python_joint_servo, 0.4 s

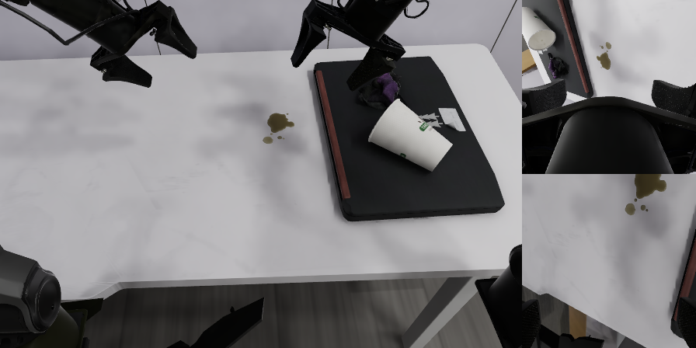R joints 17 97 -78 32 68 2, 310 -89 201, -4 53 -85, 6 -85 -53, 100. L joints -3 99 -73 -44 64 25, 358 151 195, 10 -63 -77, 19 77 -60, 100. Camera -184 36 593, 62 -3 -79, -8 -100 -2
right.servo_j([0.300, 1.694, -1.363, 0.556, 1.194, 0.029])
right.gripper.move(0.100)
left.servo_j([-0.058, 1.729, -1.275, -0.769, 1.125, 0.441])
left.gripper.move(0.100)

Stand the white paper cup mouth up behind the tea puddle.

right.servo_j([0.296, 1.679, -1.342, 0.425, 1.196, -0.048])
